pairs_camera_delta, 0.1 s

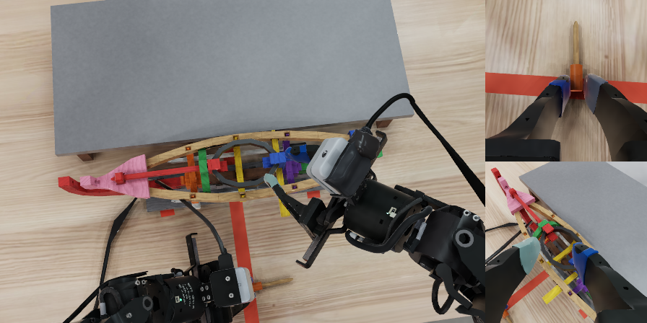R 43 7 636, -76 -37 54, 55 -81 22, 32. L 10 178 794, 75 3 66, 19 95 -26, 12. Camera 824, 0 -26 -97

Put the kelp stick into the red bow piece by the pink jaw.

R: position x=+0 y=+0 z=+0 rotation rx=-0.1 ry=+0.0 rz=+0.0 grip=+1 | L: position x=-1 y=-1 z=+0 rotation rx=+0.3 ry=+0.0 rz=-0.3 grip=-12
